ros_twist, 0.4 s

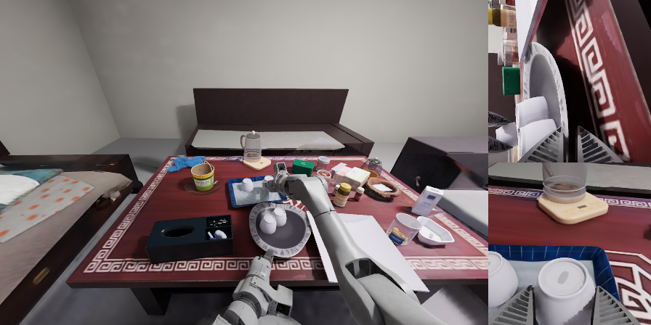R 766 -114 80, 81 14 -57, 17 -98 0, 62. L 404 -80 32, 82 -38 -42, -38 18 -91, 11. Base. Camera 36 24 624, 87 0 -50, 1 -100 1

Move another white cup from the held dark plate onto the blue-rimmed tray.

right_twist: {linear: {x: 0.116, y: 0.032, z: -0.042}, angular: {x: 0.02, y: 0.00, z: -0.02}}
right_gripper: {position: 0.058}
left_twist: {linear: {x: 0.000, y: 0.000, z: 0.000}, angular: {x: 0.00, y: 0.00, z: 0.00}}
left_gripper: {position: 0.006}
cmd_vel: {linear: {x: 0.000, y: 0.000}, angular: {z: 0.000}}
